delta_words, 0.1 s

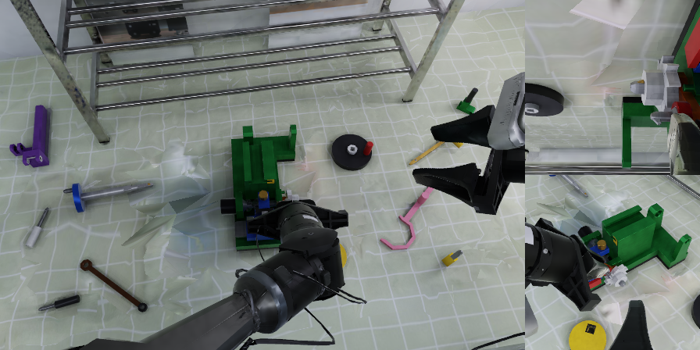R 208 413 255, -71 58 39, 47 -3 88, 60. L 47 588 258, -4 77 63, -100 1 -7, 7. Camera 676, 0 88 48, 100 0 0

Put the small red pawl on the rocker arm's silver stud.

R right 0 tipaway 0 L up 5 away 8 tipaway 0 close 2
